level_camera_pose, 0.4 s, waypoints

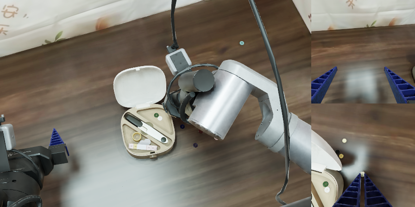R 63 846 334, -21 88 42, 89 0 46, 9. L -260 766 217, -13 57 81, 99 -2 17, 103. Camera 881, 0 94 35, 100 0 0
R516712334479588542589500546009 L435692304487557581599498517103

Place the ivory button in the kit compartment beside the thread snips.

R506704326473588539582500558003
